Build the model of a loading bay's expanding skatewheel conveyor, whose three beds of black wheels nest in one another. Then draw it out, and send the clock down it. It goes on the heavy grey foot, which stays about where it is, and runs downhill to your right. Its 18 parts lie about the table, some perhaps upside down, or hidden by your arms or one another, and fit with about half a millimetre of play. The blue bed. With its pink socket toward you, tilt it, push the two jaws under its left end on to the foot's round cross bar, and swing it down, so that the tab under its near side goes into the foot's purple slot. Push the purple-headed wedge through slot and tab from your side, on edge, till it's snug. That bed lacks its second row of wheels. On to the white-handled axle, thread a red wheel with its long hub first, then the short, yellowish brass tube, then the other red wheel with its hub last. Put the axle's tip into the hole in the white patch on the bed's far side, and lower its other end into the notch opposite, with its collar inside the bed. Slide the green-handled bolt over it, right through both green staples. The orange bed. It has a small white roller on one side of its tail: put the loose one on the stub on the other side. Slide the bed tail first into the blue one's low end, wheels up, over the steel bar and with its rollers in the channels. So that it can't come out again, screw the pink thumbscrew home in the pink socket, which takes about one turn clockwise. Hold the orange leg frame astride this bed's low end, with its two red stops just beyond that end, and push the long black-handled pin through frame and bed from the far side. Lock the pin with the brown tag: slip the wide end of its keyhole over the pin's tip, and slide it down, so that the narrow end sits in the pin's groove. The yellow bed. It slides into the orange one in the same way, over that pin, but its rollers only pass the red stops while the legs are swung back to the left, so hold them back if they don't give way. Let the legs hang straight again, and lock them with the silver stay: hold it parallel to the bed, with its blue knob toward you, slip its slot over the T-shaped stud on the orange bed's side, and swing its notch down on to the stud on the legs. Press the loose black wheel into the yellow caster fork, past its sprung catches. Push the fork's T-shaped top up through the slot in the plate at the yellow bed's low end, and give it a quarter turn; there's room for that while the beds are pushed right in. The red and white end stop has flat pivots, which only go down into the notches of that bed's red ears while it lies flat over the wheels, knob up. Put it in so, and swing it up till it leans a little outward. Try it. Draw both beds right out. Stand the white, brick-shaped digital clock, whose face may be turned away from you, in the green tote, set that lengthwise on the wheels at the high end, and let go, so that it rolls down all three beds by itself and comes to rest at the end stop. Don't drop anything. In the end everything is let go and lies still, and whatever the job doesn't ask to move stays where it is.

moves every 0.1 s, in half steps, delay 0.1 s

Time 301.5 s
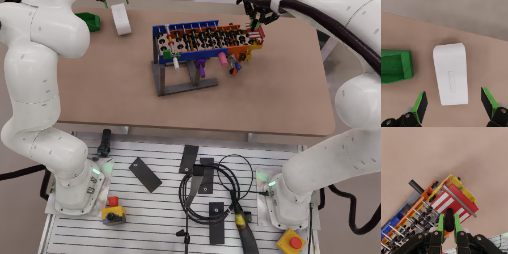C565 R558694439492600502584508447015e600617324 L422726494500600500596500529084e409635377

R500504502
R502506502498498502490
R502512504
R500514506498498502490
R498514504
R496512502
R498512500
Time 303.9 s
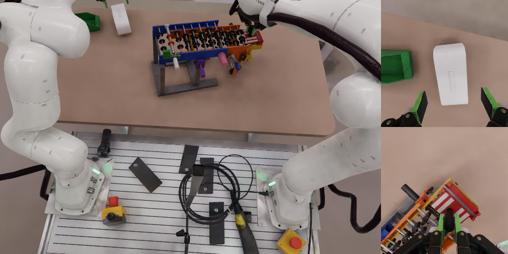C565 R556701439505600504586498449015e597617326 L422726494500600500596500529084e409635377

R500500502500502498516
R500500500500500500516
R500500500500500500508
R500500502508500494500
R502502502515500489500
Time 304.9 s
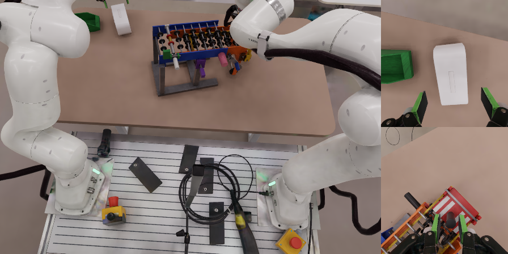C565 R556701441527590536585495448031e598616317 L422726494500600500596500529084e409635377

R506498504539498474500
R504498504531500480500
R502498504523500485500
R504496504512500493500
hold
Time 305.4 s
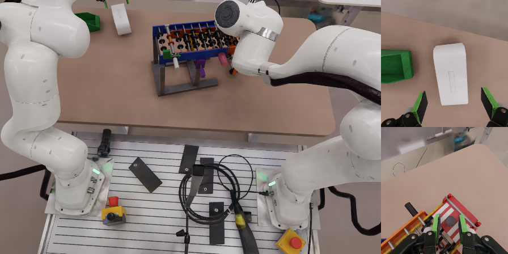C565 R557701441539573556585494448031e598616313 L422726494500600500596500529084e409635377

hold
hold
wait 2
R502500502498500502500
R502500504498500504500
R502498502500500504470
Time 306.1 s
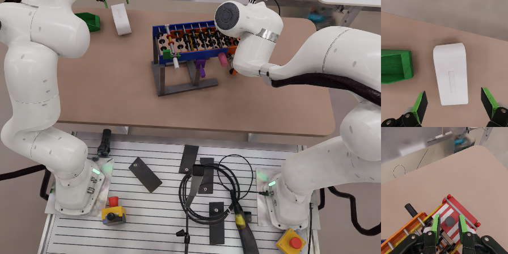C565 R557701441538574555585495447031e598616312 L422726494500600500596500529084e409635377

R500498500500500502470
R500500498500500500473
R500500500500500500482
R500500500500500500486
R500500500500500500486
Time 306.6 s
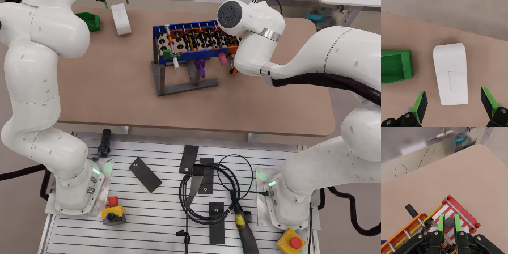C565 R557701441537575555585496448015e599616312 L422726494500600500596500529084e409635377

R500500500500500500486
hold
R502500500498500506490
R502498500497500514490
R506494500494500528490
R510494501492498537490
R512494501490498543490
R512496499490498541490
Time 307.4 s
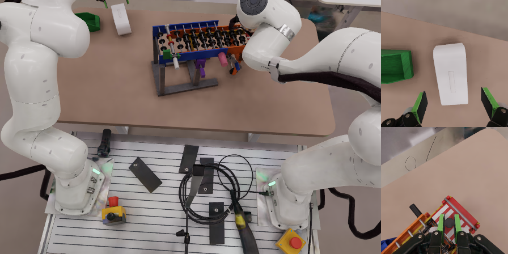C565 R559699442520583552584513447015e603616308 L422726494500600500596500529084e409635377

R510496499488498541490
R510496501488498541490
R510498501490498541490
R510498501490498541490
R510500499490498543490
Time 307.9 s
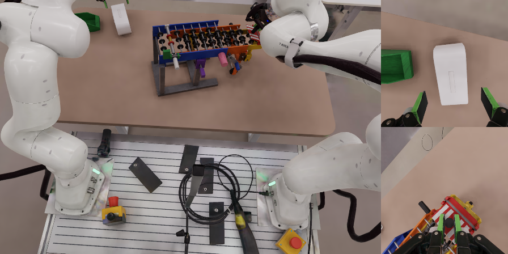C565 R563698443487589544574538444015e612617306 L422726494500600500596500529084e409635377

R510500501490498543490
R510502503490498541490
R508502504490498541490
R508502504490498543490
R508502502490498543490e559518521
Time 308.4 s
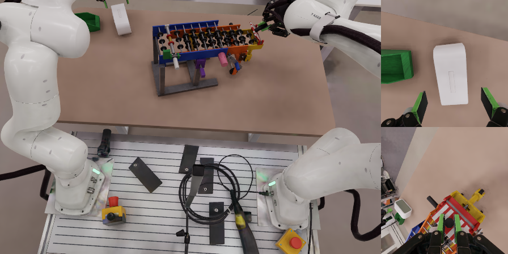C565 R567699443451579536552560439015e624620309 L422726494500600500596500529084e409635377

R508504502490498543490e559522523
R508506504490498543490
R508506504492498543490
R506506506492496541490
R506506504492498541490
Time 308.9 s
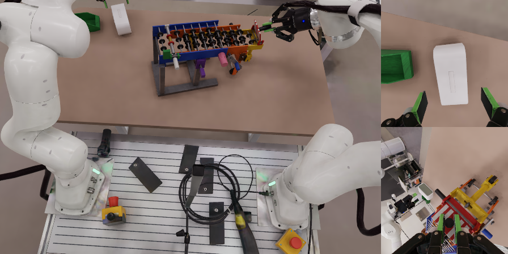C565 R570700444424557530527570434015e639626314 L422726494500600500596500529084e409635377

R506508506490498541490
R506508504492498541490
R504508504492498539490
R504508504492500535490
R502508504494498530490
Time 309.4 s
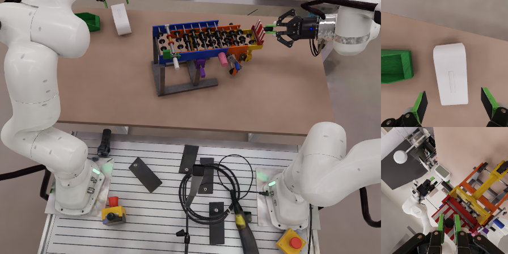C565 R572703444409532526504570428015e651635320 L422726494500600500596500529084e409635377

R502504504497498520490
R500502504499498514490
hold
hold
hold
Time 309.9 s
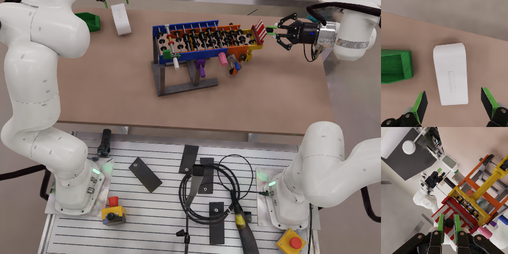C565 R573704445405519525494568426015e658641323 L422726494500600500596500529084e409635377

hold
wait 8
R508502502 L500512498
R516502503 L500524498
R537504508 L502542498
R549504509 L502552498
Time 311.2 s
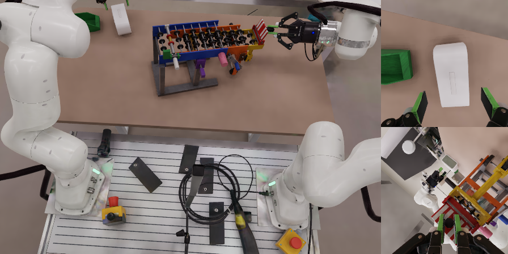C565 R575704446405519525494568427015e658642323 L421730494500600500596500529084e409635377

R559506513 L502548500
R559506513 L502538502
R561504515 L502522502
R561504515 L500518502
R561504515 L500508502
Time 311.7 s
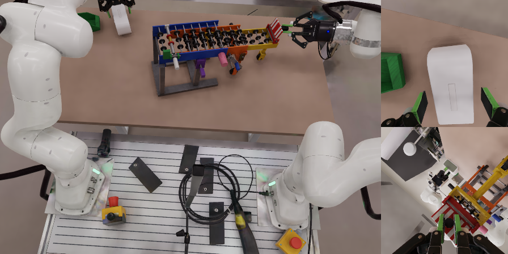C565 R591706449405520525495568426015e660644324 L422739493500600500596500529084e410637379

R559506515 L500504502
R559504515 L500500502500502500460
R559504517 L500500502500502500460
R561504517 L500500502500500500460
R561504515 L500502502500500500460
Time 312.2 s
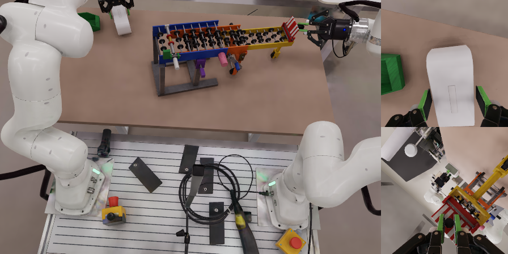C565 R607707453405520525495568426015e663648326 L422739493500600500596500528061e410637379

R559504515 L500502502500500500460
R559502515 L500502502500500500460
R559502517 L500502502500500500460
R563504516
R565504516
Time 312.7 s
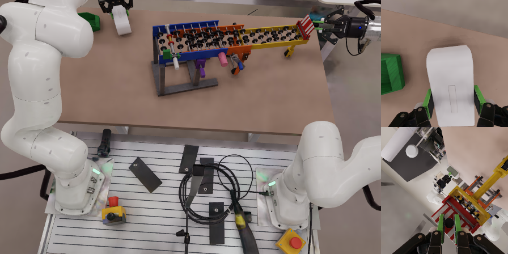C565 R623708456405519525495568426015e666654329 L422739493500600500596500528061e410637379

R563504516
R557502517
R557504515
R551504513
R545502511
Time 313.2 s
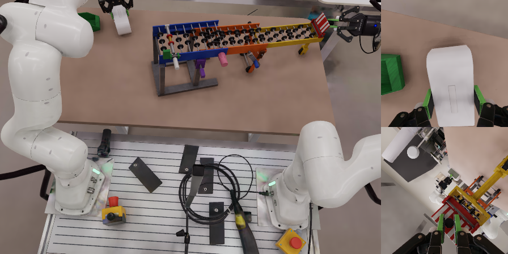C565 R637709459405519525494568426015e669660332 L422739494500600500596500528061e410637379

R533504510
R527504509
R520504505
R514504503
R506504502
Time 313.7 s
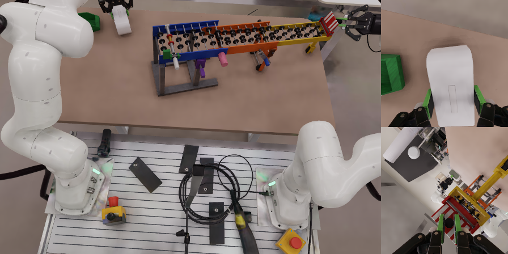C565 R644709461405519525494568426015e670664335 L422739494500600500596500528061e410637379

hold
hold
hold
hold
hold
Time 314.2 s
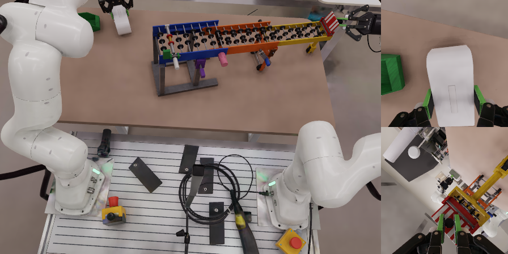C565 R645709461405519525494568426015e671665336 L422739494500600500596500528061e410637379

R504502502
R508502504
R512502503
R514502503
R510502501
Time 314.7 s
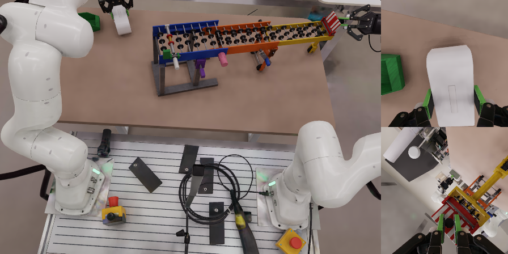C565 R647709462405519525494568427015e671666336 L422739494500600500596500528061e410637379

R510502503
R510504503
R510504503
R510504501
R512504503
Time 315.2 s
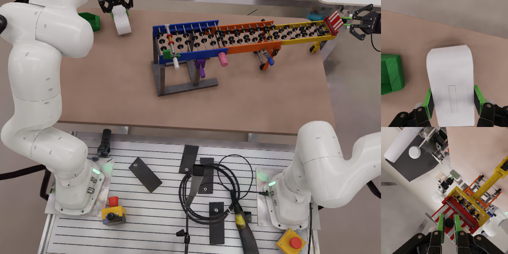C565 R649709462405518525494568427015e671668338 L422739494500600500596500528061e410637379

R510504503
R512504503
R516504503
R500500500500500500490
R500500500
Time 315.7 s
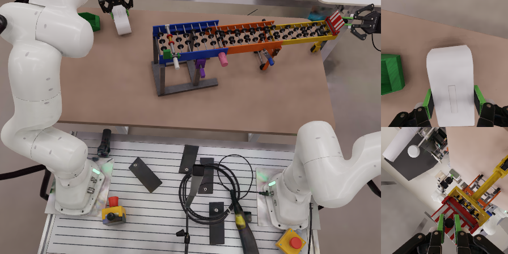C565 R650709462404518523495567426015e671669339 L422739494500600500596500528061e410637379

hold
hold
hold
hold
hold
hold
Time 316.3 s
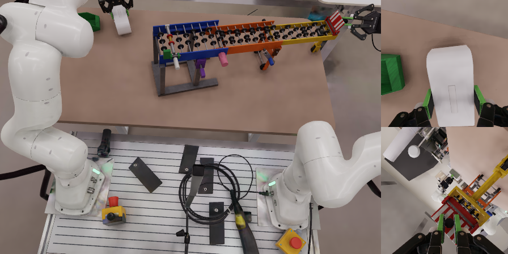C565 R650709462405518524494567426015e671669338 L422739494500600500596500528061e410637379

hold
hold
R500500500500500500516
R502500500500500500516
R502500500500498500516
R500498498500498500508
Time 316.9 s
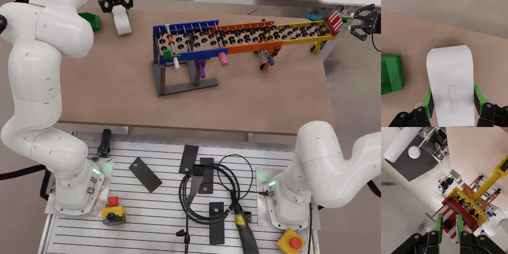C565 R650710462405518524494567426026e671669338 L422739494500600500596500528061e410637379

R504496498 L500494500
R510494497 L500486500
R522486493 L498468498
R527480486 L496454496500496500490
R515460477496494494500 L478444493500480500490
